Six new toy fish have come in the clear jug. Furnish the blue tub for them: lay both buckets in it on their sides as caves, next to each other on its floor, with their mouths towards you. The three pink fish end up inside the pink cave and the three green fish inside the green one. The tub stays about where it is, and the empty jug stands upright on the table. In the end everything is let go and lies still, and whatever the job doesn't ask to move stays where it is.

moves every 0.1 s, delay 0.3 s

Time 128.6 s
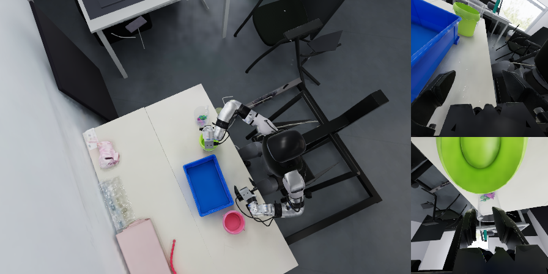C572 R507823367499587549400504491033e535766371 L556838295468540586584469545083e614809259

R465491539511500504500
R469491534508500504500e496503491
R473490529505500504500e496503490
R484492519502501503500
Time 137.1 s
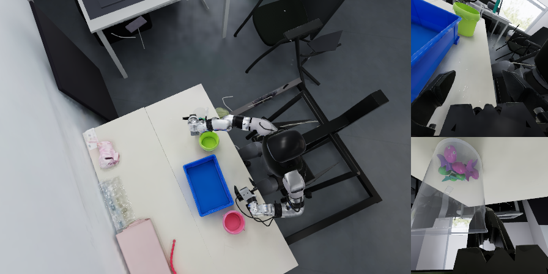C572 R486836391493576565401502487007e532784359 L556838295468540586584469545083e614809259

R498485502500500501495
R497473500
R500462494496501501495
R503460488494500500495
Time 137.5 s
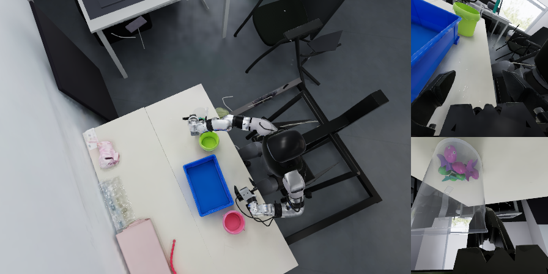C572 R486835391492575565401502486007e532783359 L556838295468540586584469545083e614809259

R505465489494500500495
R504474489495499500495
R503487493
R501493497
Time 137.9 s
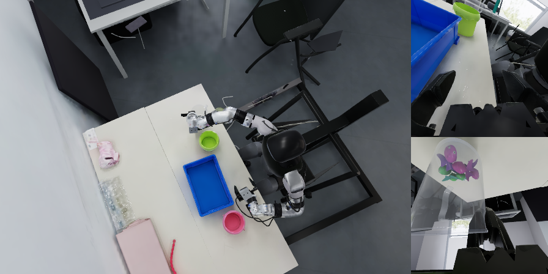C572 R485822390490579560401498487007e532772365 L556838295468540586584469545083e614809259

R500497498
R500497499
R500497499
R499497499
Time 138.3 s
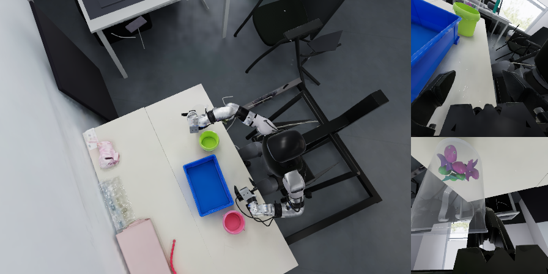C572 R486818388490581558401498486007e533767368 L556838295468540586584469545083e614809259

R499497499
R499498499
hold
hold
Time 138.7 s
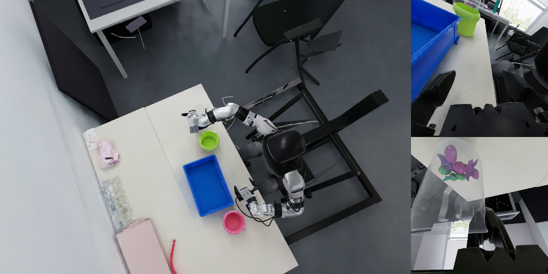C572 R486818388490581558401498486007e533767368 L556838295468540586584469545083e614809259

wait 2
R501484493496500500495
R501469485492500501495
R502464476488499502495
R504471469487498501495
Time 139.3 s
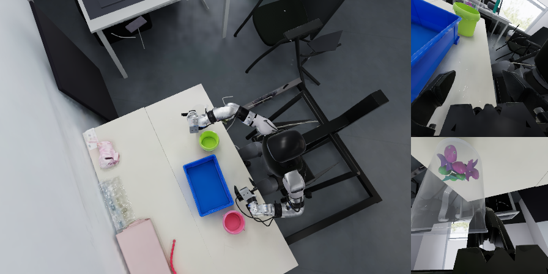C572 R486817387490581558401498486007e533766368 L556838295468540586584469545083e614809259

R506480452481498502495
R507487436475498504495
R508495422471498504495
R509500417471498504495
